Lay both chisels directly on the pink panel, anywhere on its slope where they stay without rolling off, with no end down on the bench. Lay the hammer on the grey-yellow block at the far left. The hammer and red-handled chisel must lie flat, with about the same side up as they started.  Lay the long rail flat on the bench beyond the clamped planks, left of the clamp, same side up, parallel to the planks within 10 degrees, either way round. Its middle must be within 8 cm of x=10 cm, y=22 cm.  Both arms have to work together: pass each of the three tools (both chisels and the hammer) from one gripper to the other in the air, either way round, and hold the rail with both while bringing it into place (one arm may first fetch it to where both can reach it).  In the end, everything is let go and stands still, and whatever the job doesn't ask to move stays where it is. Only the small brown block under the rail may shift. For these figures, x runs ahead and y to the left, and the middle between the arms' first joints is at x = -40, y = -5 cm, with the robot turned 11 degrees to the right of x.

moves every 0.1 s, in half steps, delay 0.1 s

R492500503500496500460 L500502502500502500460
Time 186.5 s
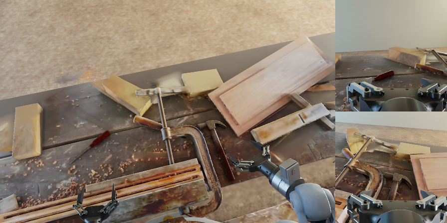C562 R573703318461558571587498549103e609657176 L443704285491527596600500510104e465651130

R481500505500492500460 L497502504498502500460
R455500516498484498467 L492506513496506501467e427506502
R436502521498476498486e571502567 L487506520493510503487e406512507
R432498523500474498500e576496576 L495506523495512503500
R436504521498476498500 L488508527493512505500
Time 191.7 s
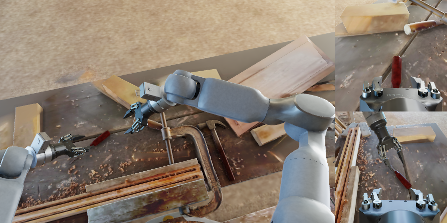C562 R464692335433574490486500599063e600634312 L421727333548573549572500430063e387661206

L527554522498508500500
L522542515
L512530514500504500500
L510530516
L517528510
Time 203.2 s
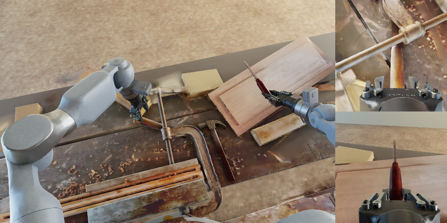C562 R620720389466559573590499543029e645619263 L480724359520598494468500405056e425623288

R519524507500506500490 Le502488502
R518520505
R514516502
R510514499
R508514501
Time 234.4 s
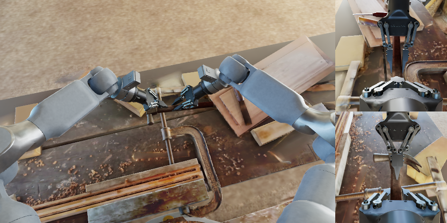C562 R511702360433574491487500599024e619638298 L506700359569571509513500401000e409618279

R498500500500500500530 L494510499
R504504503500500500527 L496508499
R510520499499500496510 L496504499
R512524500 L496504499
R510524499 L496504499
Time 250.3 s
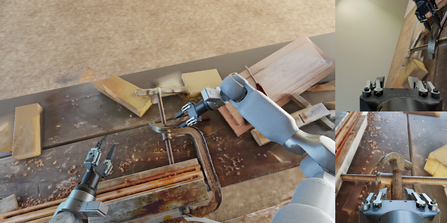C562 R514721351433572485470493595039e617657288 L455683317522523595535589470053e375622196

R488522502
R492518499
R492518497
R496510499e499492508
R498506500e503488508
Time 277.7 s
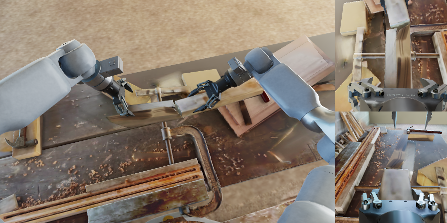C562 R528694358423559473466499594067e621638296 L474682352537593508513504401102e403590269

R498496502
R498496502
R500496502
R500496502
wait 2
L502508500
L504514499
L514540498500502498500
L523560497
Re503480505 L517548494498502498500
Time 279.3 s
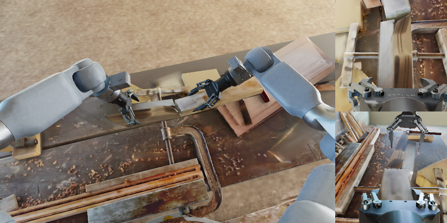C562 R528693359423558474466498594067e621635297 L479698351539592508513504401102e403598273

Re502490502 L502502500500502500460
Re502490502 L499494506502500500460
L502496502500500500460
L502494502500500500460
L502496502500500500460
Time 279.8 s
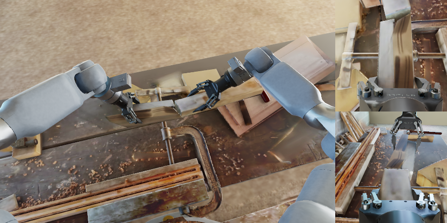C562 R528693358423558473466498594067e621633297 L479700351539592508512503401080e404598273

L502496502
L502496502
R492500497 L492496497
R483500493 L485496494
R458504482 L460500482
R439506473 L441502473
R436508469 L436502471
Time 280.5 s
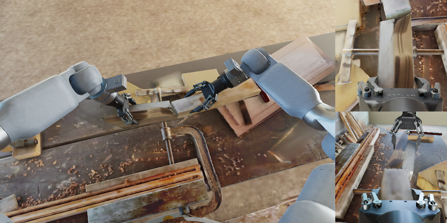C562 R522693356423558474466498594067e621634297 L474700349539592508512504401080e401597270

R436508471 L438502471
R434508470 L436502471
R432508468 L434504468
R434508468 L436504469
R432508468500500502490 L434502468e463512450
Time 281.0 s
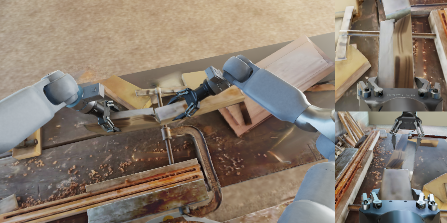C562 R504694348423558474466498594067e618636299 L456701341540592508512503401080e391597259

R432508468 L434502468e465516450
R434508468 L436504471
R434508470 L436504471
R434508468 L434504470
R432508470 L434502470500500502490
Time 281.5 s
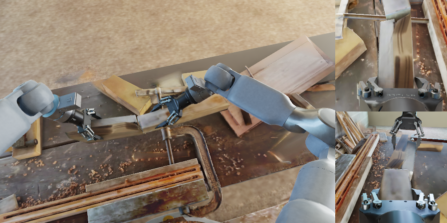C562 R489696341423558474467498594067e614639302 L441702334539592508512503401080e385599248

R432508470e466532509 L434502470
R432506470e464536509 L434502470e477518452
R432504468 L434502470e477522450
R431504472502498502490 L433502472
R433504472 L433502472
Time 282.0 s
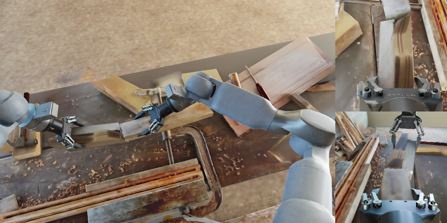C562 R471698333423558474467498594067e605646305 L422703325539592508511503401080e379602237

R432506470 L434504470
R432506468 L432504468
R430506468e455534506 L432504468
R432506468e451536503 L432504470
R430504468499500504490 L432504470500498502490
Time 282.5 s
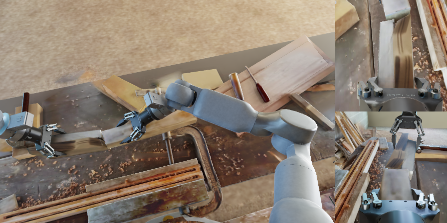C562 R456699327423558474466498594067e595650308 L407704319539592508511503401079e377604229

R430504470 L431502472
R429502472 L429502472
R427502471 L429504472e494516471
R430504470 L429504472e495516475
R430506470 L431506472
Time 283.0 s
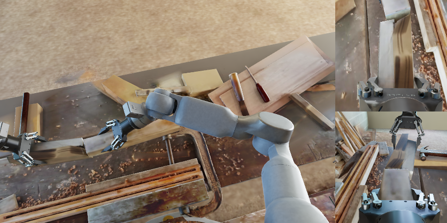C562 R437701318422557473466498594067e581656309 L389705310538592507512503401079e375606222

R429506472 L429504474
R431506472 L431506472
R435516473 L435516473
R436528471 L435526473
R445528474 L445528474
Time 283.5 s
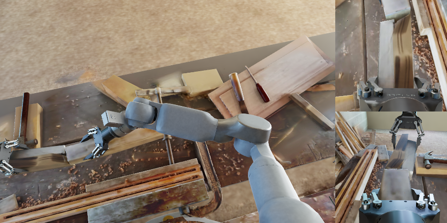C562 R421704311422557474466498594067e568660309 L372708304538592508511504401079e375608220

R453538477 L451538477
R454550481 L454548481
R458552480 L458550480
R464556483e463510491 L464554483
R470556486e467510489 L469556488
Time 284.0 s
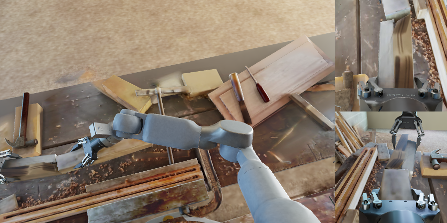C562 R411715307422556474466497594067e557664307 L362719299538592508511504401079e375612223

R476552486 L475552488
R481536491 L481534491
R487530494 L487530494
R490528497 L490528497
R493528495 L492526497
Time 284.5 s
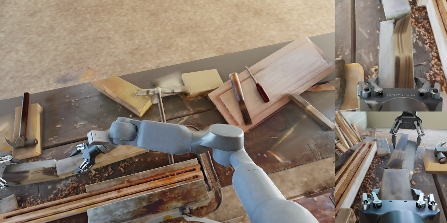C562 R407724305422557473466498594067e553666305 L359728297538592508512503401079e376616227

R493516495 L492516497
R494514497 L494512499
R496514497 L496512499
R496516497 L496514499
R496514497 L496514499
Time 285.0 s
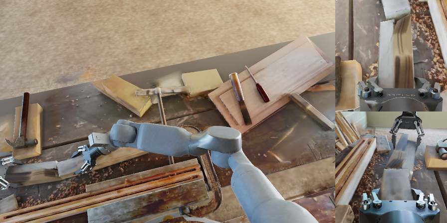C562 R407728305422557473466498594067e551667304 L358733297538592508512503401079e376618229

R496512497 L496512499e499512494
R497510495 L496510497e499512490
R497508495e495494503 L496508497
R495504495e495494505 L496504497
R496504499
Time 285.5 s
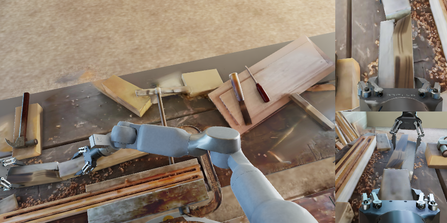C562 R407730305422556473466498594067e551667303 L358735296538592507512503401079e376620230

hold
hold
hold
R498502498500500502526 L500498502502500502519
R498502498500500502526 L500498502500500502519
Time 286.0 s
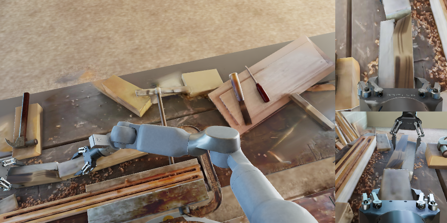C562 R406730305422556473466498594067e550667304 L358735296537592508512503401079e376620229

R500502498500500500524 L502498502500500500516
R505510495500498498509 L501498506502500500506
R505508495 L501498506
R505510493 L501498504
R505510491 L501498504
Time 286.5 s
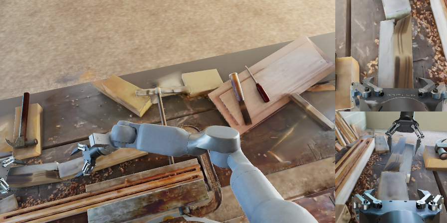C562 R406729306421555474467497594092e551667304 L358735296537593508512503401096e376620228

R505510491 L501498504
R509502491 L503488505
R515494494 L503478505
R528474500 L509458505
R538458503 L515442506
R542446504 L521430509
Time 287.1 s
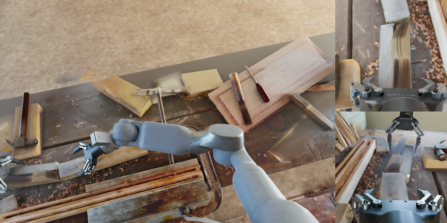C562 R410724307421555474467497594092e555665306 L359728295536593507513503401096e375617225

R540444502 L523426511
R536450499 L520434513
R533458499 L518444513
R521478495 L513466508
R513494494 L507480507
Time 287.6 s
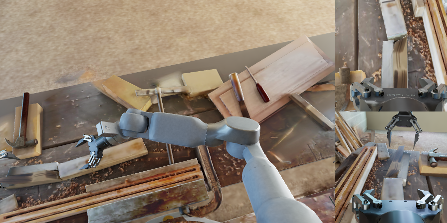C562 R417711310421555474467496594092e564661309 L362715297537593508513503401096e374612218

R507506491 L503492505
R507508493 L501494506
R507510493 L501496506
R507510495 L501496506
R505510495 L501498504
R505510495
R505508495
R505508493
R505508493
R505510493
R505510495
R505510495
R505508495
R505508495
R505508495
R505508495
R505508495
R505508497
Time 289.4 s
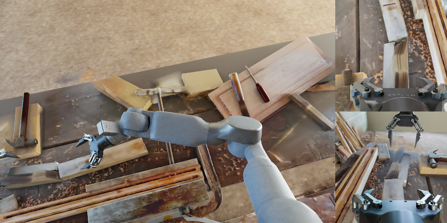C562 R418711309421555473466497594092e565660309 L363714297537593508512504401096e374612217

R502506498
R502504498
hold
hold
hold
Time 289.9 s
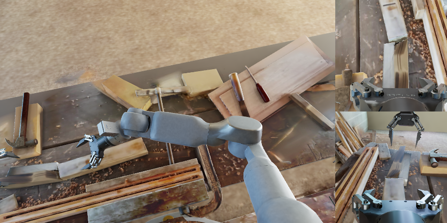C562 R418711309421555473466497594092e565661309 L363714297537593508512504401096e374612217

done
